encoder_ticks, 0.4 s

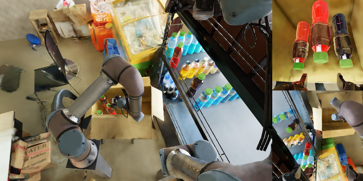R joints 103 -109 68 -77 -98 13, 334 -126 654, 50 -3 -86, 1 100 -2, 87. L joints 46 -22 109 -144 -47 -133, 500 265 -272, 18 78 -60, -97 23 0, 61. Camera -173 18 932, 57 1 -82, 6 -100 3
3225,805,2816,1173,935,2190,87,2572,1794,3293,414,1513,532,61

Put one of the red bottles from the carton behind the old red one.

3225,805,2816,1173,935,2190,87,2584,1841,3267,383,1518,546,61
